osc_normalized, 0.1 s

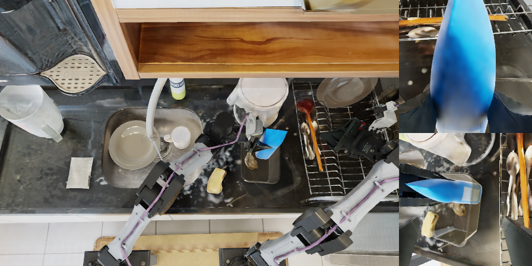R 337 -448 466, 77 36 -53, 2 -84 -54, 87. L 388 -300 306, -11 -99 -1, -99 11 1, 45. Camera 35 -47 1291, 36 -1 -93, -2 -100 0

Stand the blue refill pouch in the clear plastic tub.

[0.000, 0.000, 0.000, 0.000, 0.000, 0.000, -0.99, 0.000, 0.000, 0.000, 0.000, 0.000, 0.000, 1.00]
